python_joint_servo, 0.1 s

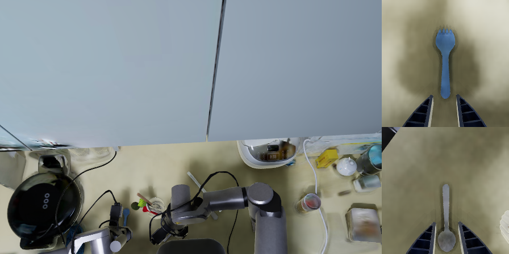R joints -76 -30 80 -103 103 -70 49, 235 41 59, -17 20 -97, 77 64 0, 24. L joints -26 81 -59 -143 30 70 14, 256 248 60, 34 -2 -94, -5 -100 0, 26. Camera 70 -25 1315, 46 -3 -89, -6 -100 0
right.servo_j([-1.332, -0.530, 1.396, -1.806, 1.791, -1.223, 0.850])
right.gripper.move(0.024)
left.servo_j([-0.450, 1.408, -1.026, -2.503, 0.524, 1.219, 0.247])
left.gripper.move(0.026)

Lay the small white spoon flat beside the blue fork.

right.servo_j([-1.330, -0.539, 1.396, -1.810, 1.793, -1.222, 0.864])
